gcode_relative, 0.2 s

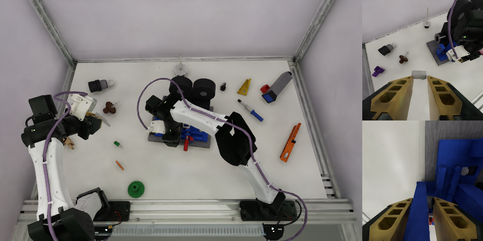R 271 43 56, -2 -1 -100, 99 -16 -2, 30. L 264 303 245, 63 -38 -67, -52 -85 0, 25. Camera -159 -4 966, 49 2 -87, 0 -100 -2

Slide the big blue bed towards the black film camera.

T1 G91 G1 X-2.6 Y-5.2 Z4.0 A-1.2 B0.7 C0.1 S31.4
T2 G91 G1 X0.0 Y0.0 Z0.0 A0.0 B0.0 C0.0 S0.0
